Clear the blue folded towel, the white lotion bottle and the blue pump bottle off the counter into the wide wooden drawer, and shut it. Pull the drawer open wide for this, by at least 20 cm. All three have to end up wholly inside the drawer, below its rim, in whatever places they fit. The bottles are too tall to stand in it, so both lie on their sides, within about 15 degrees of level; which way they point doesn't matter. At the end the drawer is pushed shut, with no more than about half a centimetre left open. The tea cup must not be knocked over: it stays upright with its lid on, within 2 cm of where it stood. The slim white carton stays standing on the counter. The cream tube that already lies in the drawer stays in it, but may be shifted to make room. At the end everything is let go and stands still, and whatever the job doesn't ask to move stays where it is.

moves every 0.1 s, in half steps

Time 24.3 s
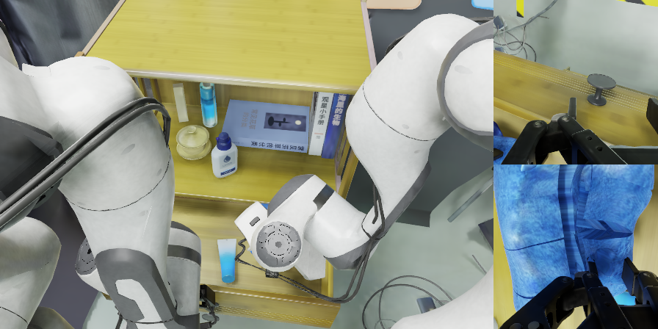C549 R515706360504588547493547412030e566549317 L472706323534594511406534495070e445540296

R483570484483496503490 L486420571510504500500
R482558490487496504490 L490432563508502500500
R482560498487496504490 L492430570511502498500
R485564503487496504490 L492426574512502500500
R489572506485498503490 L486420583514500501500
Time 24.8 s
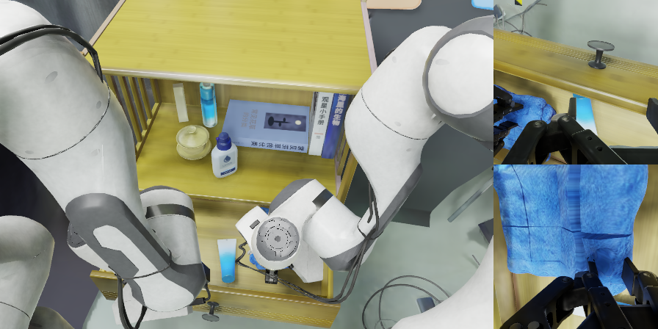C549 R515715359503592539492539408030e568556326 L469696333532593515406533498070e429536300

R487560504489498502490 L490432569510500500500
R489552502491498502490 L487428567513498498500
R490544500494498501490 L481426566513498498500e414496469
R496538501 L471420574514498501500
R494530501 L477432563512498500500
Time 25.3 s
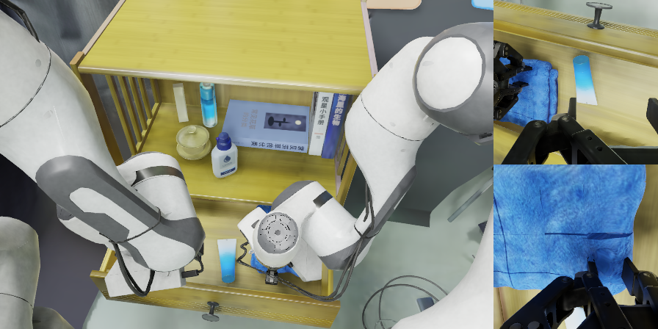C549 R515721360503594534491534407030e569562332 L466686343531593521405532499070e416536298

R494524499 L470428561515498499500
R494520497 L461426562516498499500
R493520496 L450420568520498500500
R493518496 L458432557516498499500
R493518496498500502540 L450430555518498500500
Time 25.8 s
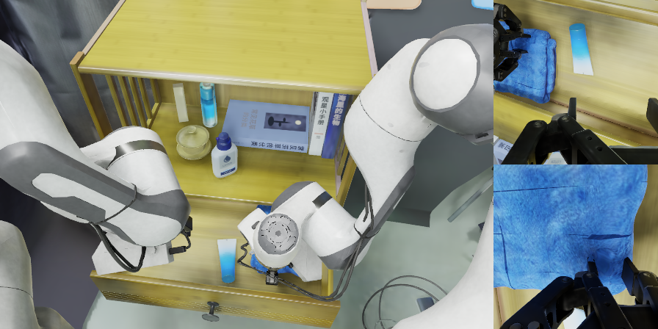C549 R515722360503594534493535406029e569563333 L460677352531591529406533499070e406536292

R494514497498500502540 L443430554520500502500
R495512495498502502540 L430426556522500502500
R494506497500502502537 L443440542518500502500
R496498501500502500528 L439438539518498502500
R499494504502502500520 L433438540518498502500
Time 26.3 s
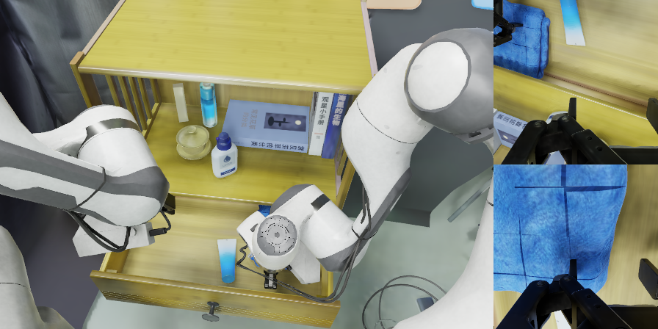C549 R514725359503595533492533406067e569565335 L451668360530588537405532500070e396538284

R501492504502502500511 L424434546520498504500e419534433
R502492502 L438444537516498501500
R502492500 L434444534516496501500
R502492500 L428442533518494502500
R502492500 L417436539520494502500
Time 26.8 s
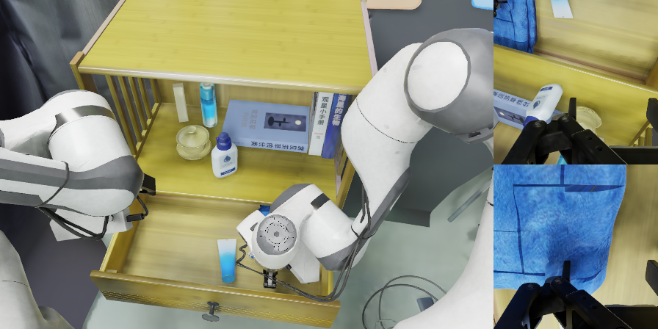C549 R514725360502594533491533406074e569565335 L441660367528585546405530502070e387542276

R502492500 L431446529516494501500
R509484498502498498500 L428444525518496503500e468534426
R513476494503496496500 L422438523521496508500e479534418
R518472491503496494500 L409432525524494511500
R514476489501496494500 L429442521518494510500
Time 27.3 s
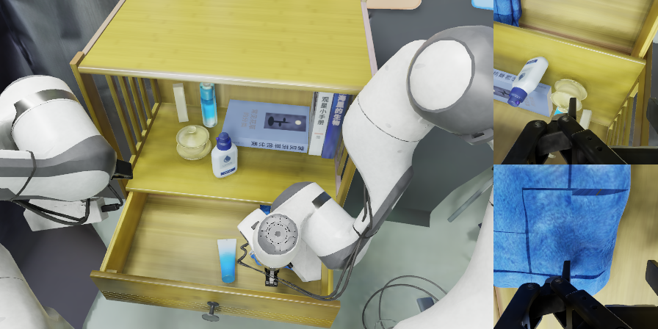C549 R515723361503594535492535407074e569562332 L429653372524580555404528502070e383547265

R513448486 L413428518524492515500
R509420485 L394418520529490520500
R504388489496498497500 L372406518532488525500
R504366493 L363404512533486527500
R505388497500498498500 L385420502528488522500e531546396
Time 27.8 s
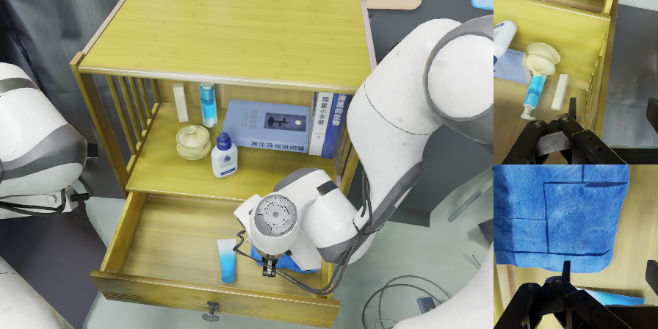C549 R513709361503594533491533406074e567552322 L412640376512572568402518499070e384552252

R511420496 L415438498521492516500e535534417
R516454493 L438456494514494513500
R514478491 L456466495510496510500
R510490492496498499500 L467470500509496508500
R508494491 L471474500507496507500
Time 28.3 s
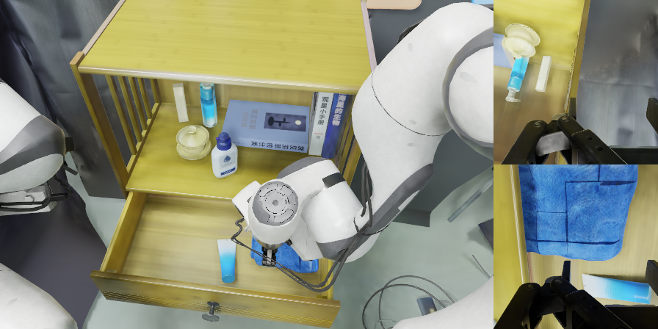C549 R513700362503593536491536407074e565545311 L403635376506568573401512497070e387556243

R508496491 L471474500507496507500
R510498492 L469474502505496505500
R510500490 L467474504505494505500e535494487
R510500490 L471474504505496505500e537492487
R510500490494498499500 L473476505505496505500
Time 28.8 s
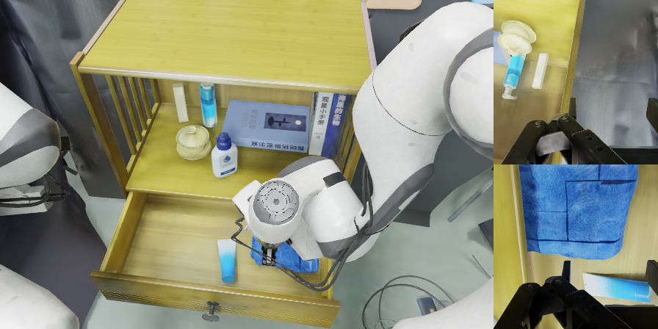C549 R513699362503593535491536407074e565545311 L401634376505567574401512496070e389556241

R510500490 L475478505503496505500
R509500494 L480480506501496504500
R505500495 L482482507
L482482507
L483486505
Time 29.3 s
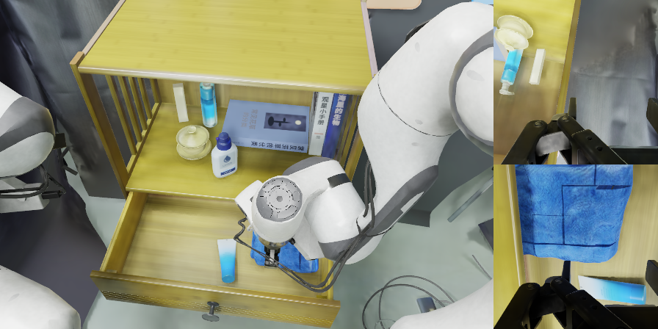C549 R514699361503594533492533406074e566545310 L400632376504566575401511495070e391555240

L487492502
L494498501
hold
hold
hold
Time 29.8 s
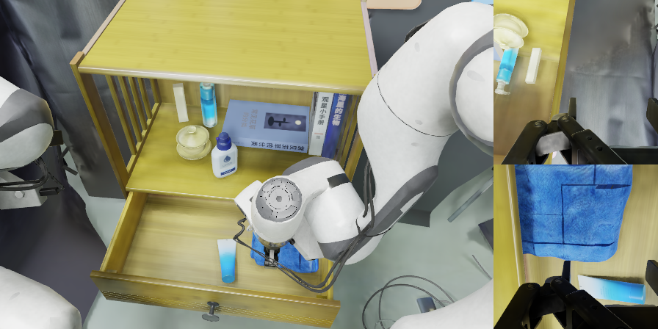C549 R514699361503594533492533406074e566545310 L398631377502566575401510494070e393554241

hold
hold
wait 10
R499496504504504501513
R501490506506506501513
R493478515511516506511
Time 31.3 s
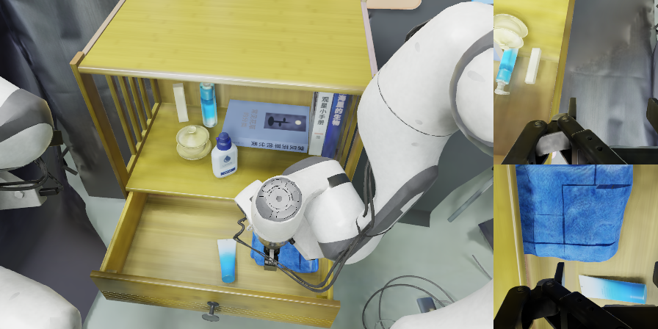C549 R514699361503594534490534406087e565544309 L398631377502566575401510494070e393554241

R485468524516524511500
R473458531521532516500
R464448540527536520500
R456444546528536522500
R455442550530536522500
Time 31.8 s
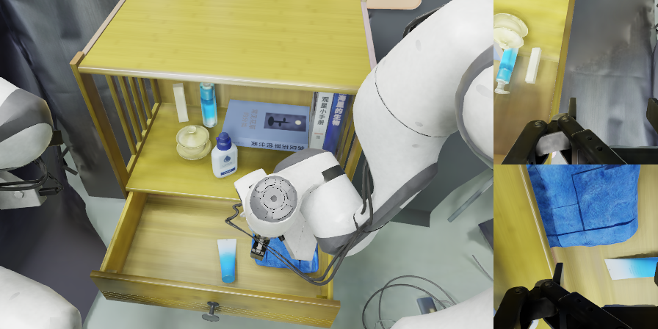C549 R509692366501590543467541415088e563542304 L398631377502566575401510494070e393554241

R455444554532536525500
R457448555531536527500
R454454556531534529500
R454458558529532530500
R454462558528530532500
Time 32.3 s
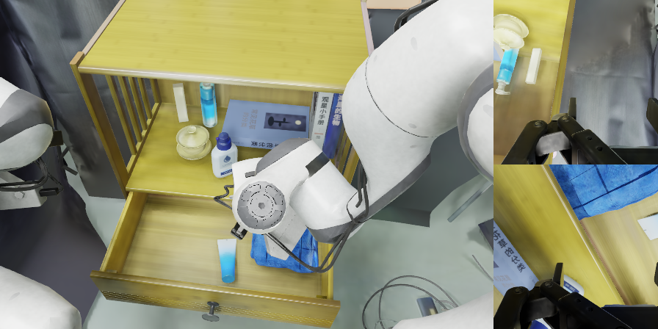C549 R502683375497582558443546432088e561541300 L398631377502566575401510494070e393554241

R454464560528530534500
R454468560528528536500
R452474560527526540500
R451482562524524542500
R449492563522522545500
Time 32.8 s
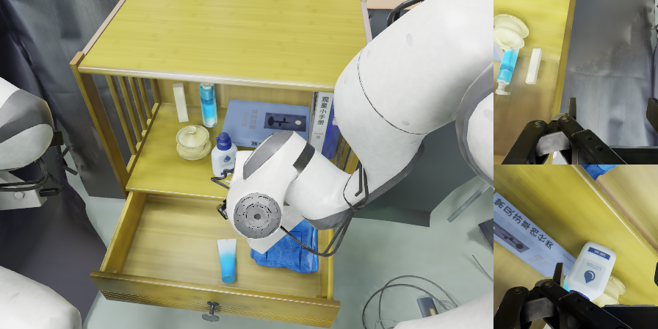C549 R497676385493570571423541452088e560541301 L398631377502566575401510494070e393554241

R448502565517518548500
R448510567517514550500
R450520570514512552500
R454528570512508551500
R465528554506506540500
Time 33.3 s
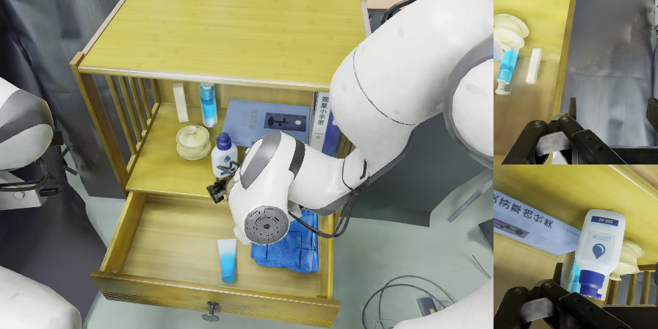C549 R491675395481557580410523462088e562545310 L398631377502566575401510494070e393554241

R470528551505504538500
R472524548506502534500
R471520545508502532500
R474518538505500527500
R475516532504500523500
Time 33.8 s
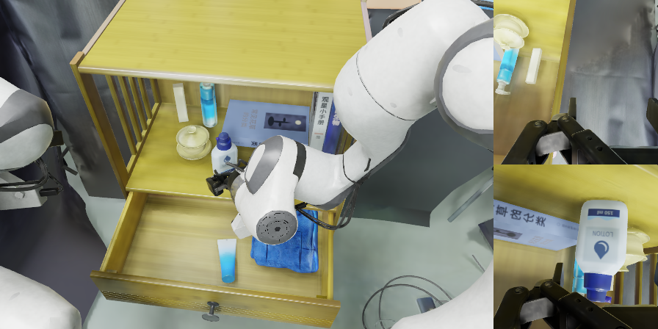C549 R489677402475551582407511465088e565550318 L398631377502566575401510494070e393554241

R478514530504500521500
R478512530506500522500
R480514529506500522500
R482514527504500519500
R487516526505500517500
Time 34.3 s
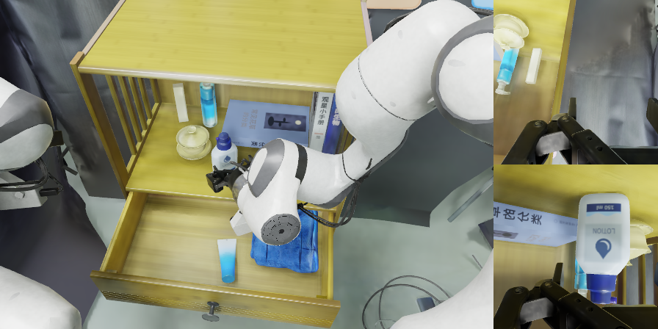C549 R488678405471546584406505466088e567553322 L398631377502566575401510494070e393554241

R486514522503500515500
R487512516502498513500e520528532
R486510511502498511500e519524528
R486508511502498509500
R484506509500498508500
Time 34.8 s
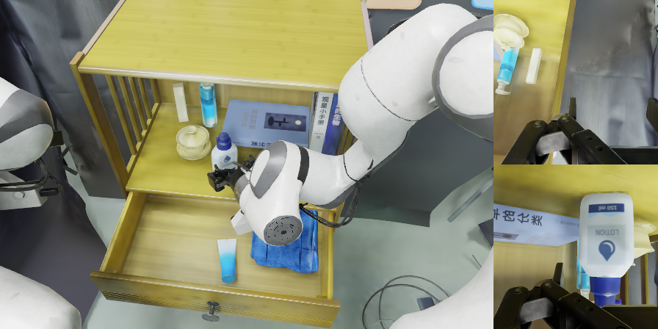C549 R489679407471545584406503466088e568554324 L398631377502566575401510494070e393554241

R484506509500498508500
R486506507500500508500
R493506507
R495504503
hold
